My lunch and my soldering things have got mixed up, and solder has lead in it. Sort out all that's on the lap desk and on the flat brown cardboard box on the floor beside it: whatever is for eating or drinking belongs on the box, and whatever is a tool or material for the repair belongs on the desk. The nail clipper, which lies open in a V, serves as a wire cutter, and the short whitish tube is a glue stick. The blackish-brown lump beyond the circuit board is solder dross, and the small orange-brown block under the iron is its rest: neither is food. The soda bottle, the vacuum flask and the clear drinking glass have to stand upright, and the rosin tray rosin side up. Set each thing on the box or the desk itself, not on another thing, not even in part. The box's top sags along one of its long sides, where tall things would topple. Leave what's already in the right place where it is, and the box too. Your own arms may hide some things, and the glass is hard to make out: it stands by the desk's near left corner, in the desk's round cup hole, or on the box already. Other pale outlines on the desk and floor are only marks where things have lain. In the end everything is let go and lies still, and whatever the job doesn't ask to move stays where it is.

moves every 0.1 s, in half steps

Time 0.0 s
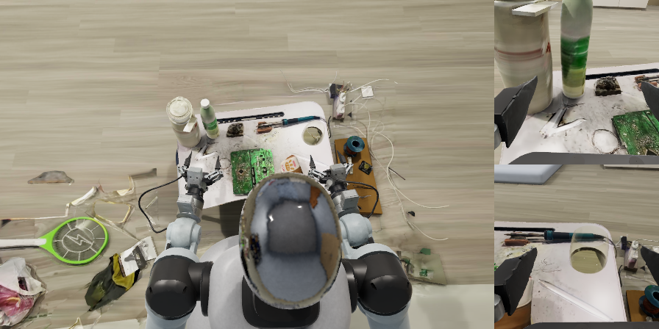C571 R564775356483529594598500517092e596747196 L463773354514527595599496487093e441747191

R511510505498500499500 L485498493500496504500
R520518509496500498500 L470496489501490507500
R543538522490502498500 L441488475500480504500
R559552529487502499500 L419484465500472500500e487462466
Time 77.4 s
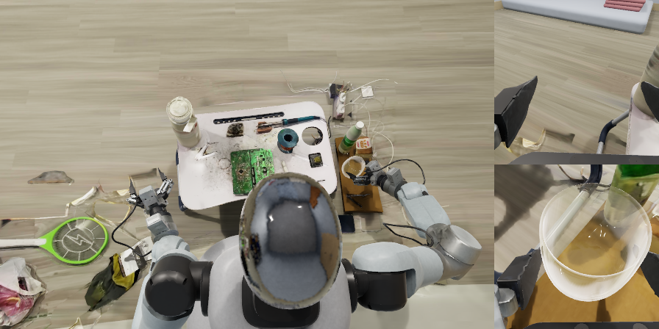C571 R611851368452564560578500563084e637735264 L413765333459527587590499543093e435730179

R499504497500500500510
R500504496500500500505
R500504496
R500504496
R500506496
R501506494
R501504494
R501504494
R501506494
R501506494
R501506494
R501506494
R501506494
R501506494
R501506494
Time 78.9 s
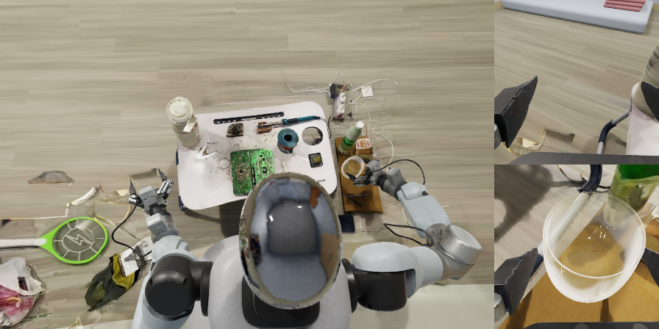C571 R610851368451563560578500563092e637735264 L413765333459527587590499543093e435730179

R500504496
R501504498
R499502497
hold
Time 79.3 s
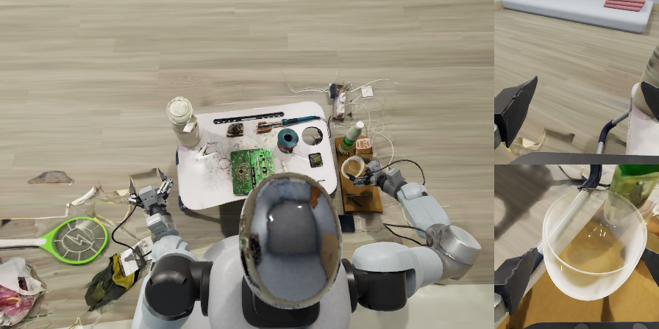C571 R611851368452564560578500563092e637735263 L413765333459527587590499543093e435730179

hold
hold
hold
R507490494
R514478489
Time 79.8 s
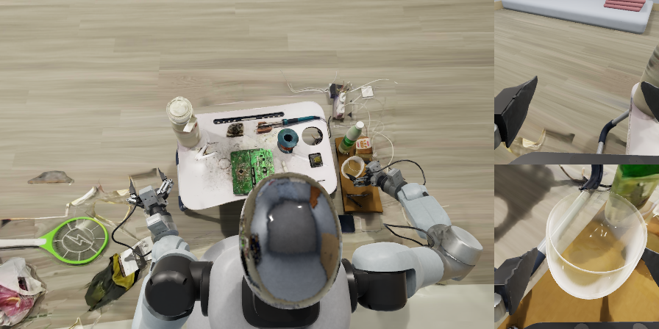C571 R611850367451564560578500563092e638733262 L413765333459527587590499543093e435730179

R525456478
R527438470
R522448462499498497500
R513468457
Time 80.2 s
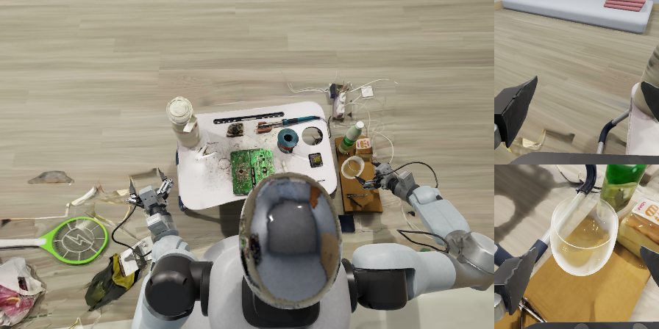C571 R617841361452565560578499563092e645724257 L413765333459527587590499543093e435730179

R505502436495492498460
R506526419492488494460
R506540400489486491460
R507542389487484490460
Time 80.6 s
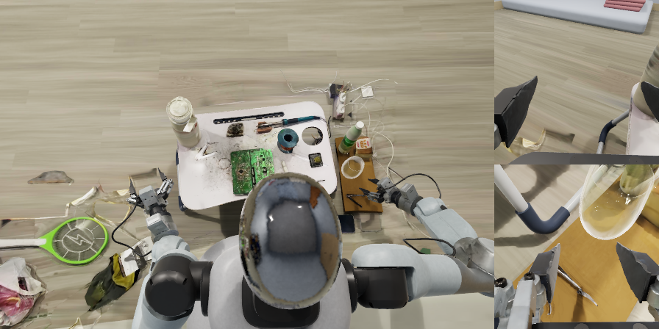C571 R619846343451571551572499570047e648719253 L413765333459527587590499543093e435730179

R505538401487484490470
R505534421491488491482
R501524450495492496493e498502484
R501518463495494496500e497506488
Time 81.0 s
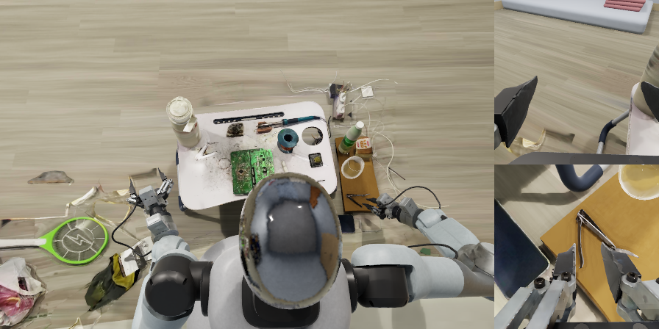C571 R619852328451576543566500575023e649717250 L413765333459527587590499543093e435730179

R501508487
hold
R500498504
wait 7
R494512504
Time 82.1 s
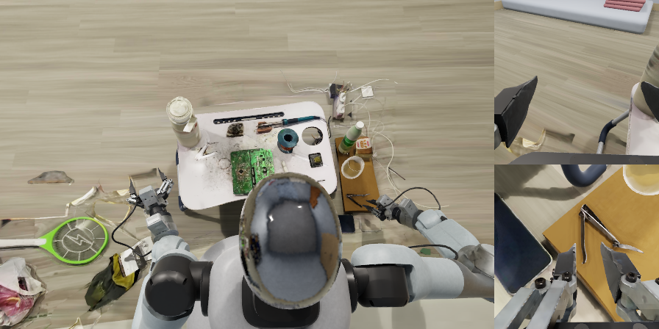C571 R619853328452577542565500576023e648718250 L413765333459527587590499543093e435730179

R490522507
R487540509499498502500
R486552511
R488550512
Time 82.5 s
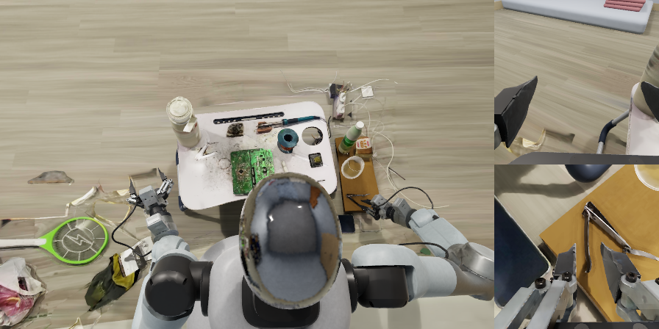C571 R616861330451576541565500576023e644726251 L413765333459527587590499543093e435730179

R491542509
R498530505
R498522504
R501512503
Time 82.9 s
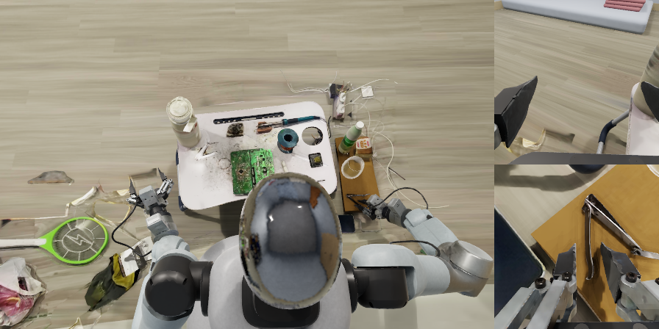C571 R615867331451577541565500576023e641731253 L413765333459527587590499543093e435730179

R499504502
hold
hold
hold
R501500498500500500477
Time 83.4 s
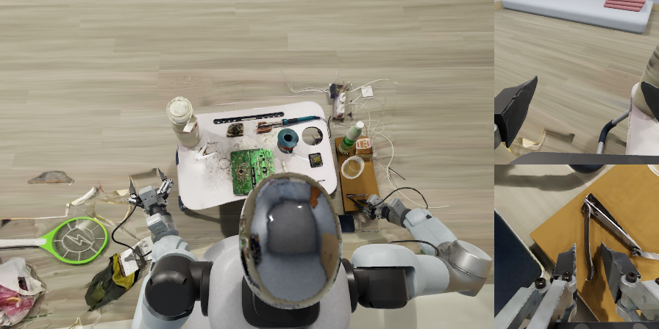C571 R615867331451577541565500576019e641732253 L413765333459527587590499543093e435730179

R501500498500500500477
R501500498500500500485
hold
hold
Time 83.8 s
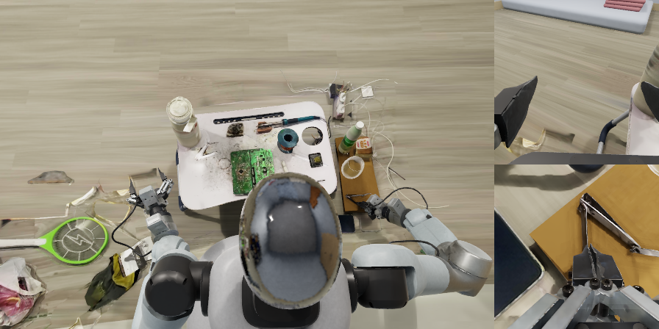C571 R615867331451577542565500576001e641731253 L413765333459527587590499543093e435730179

hold
R500484500
R500468500
R499452502
R497444503
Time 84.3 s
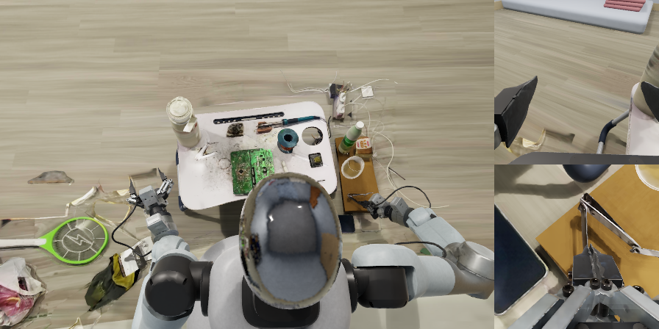C571 R616860331451577541565500576001e644726252 L413765333459527587590499543093e435730179

R495464502
R495488502
R496500498
hold
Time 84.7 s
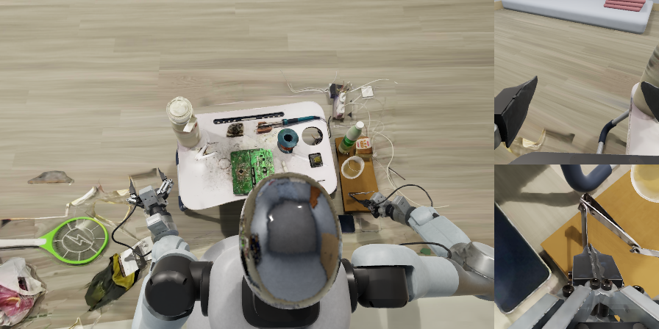C571 R615857331451577541564500576001e646722251 L413765333459527587590499543093e435730179

hold
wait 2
R501486503
R499472502
R498446504
